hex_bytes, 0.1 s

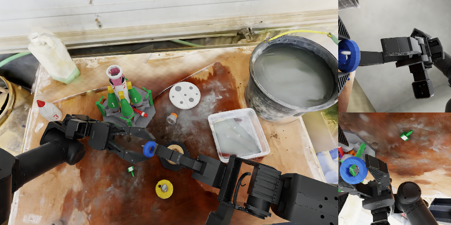R -13 573 160, -73 52 44, -57 -82 2, 63. L -56 608 184, 95 -7 -29, -23 44 -87, 45. Camera 761, 0 90 44, 100 0 0

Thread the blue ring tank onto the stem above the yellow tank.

7FE80B8697F58027F96D8800800800800800800FFF
